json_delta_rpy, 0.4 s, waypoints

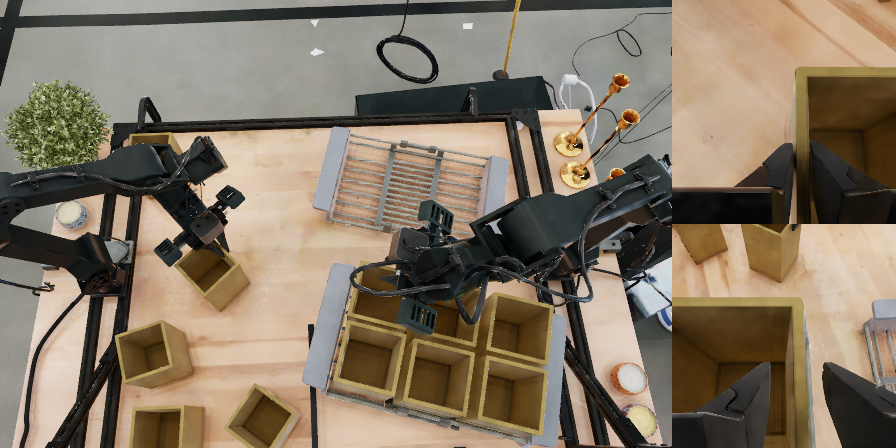R -79 -85 309, 17 61 -77, 96 -28 0, 25. L 23 207 128, -41 -40 -82, -70 72 0, 6. Camera -288 1 1034, 36 -1 -93, -4 -100 0

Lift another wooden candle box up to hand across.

{"right": {"position": {"x": 1.8, "y": -17.6, "z": 35.6}, "rotation": {"roll": -0.4, "pitch": -0.2, "yaw": 0.2}, "grip": 0.33}, "left": {"position": {"x": 6.5, "y": -8.8, "z": 32.6}, "rotation": {"roll": -0.1, "pitch": 0.2, "yaw": 0.5}, "grip": 0.00}}
